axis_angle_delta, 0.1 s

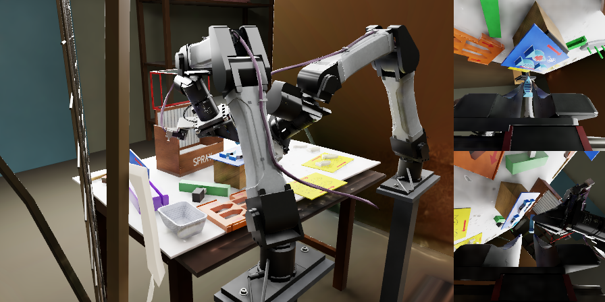R 258 59 170, 81 2 -59, 46 60 66, 28. L 332 70 151, -13 -44 -89, 72 -66 23, 20. Camera -345 777 427, 68 -67 -31, -71 -71 -1

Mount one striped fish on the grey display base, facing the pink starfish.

right position: 1.1 0.3 0.8; rotation: -0.32 -0.94 -0.11 11.3; gripper: 2.8
left position: -0.2 0.2 0.7; rotation: -0.60 -0.57 0.56 0.9; gripper: 0.8
